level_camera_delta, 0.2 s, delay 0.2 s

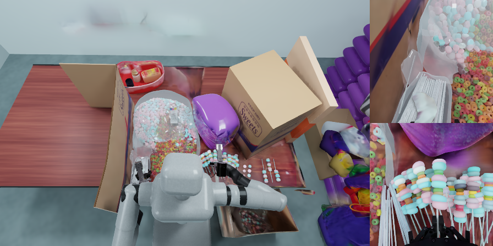R 241 1363 424, 2 90 43, 100 0 -6, 3. L -268 1360 354, -21 71 67, 96 0 29, 70. Camera 1467, 1 87 48, 100 -2 0

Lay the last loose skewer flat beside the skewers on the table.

R504481502501500499497 L500500500500500500501
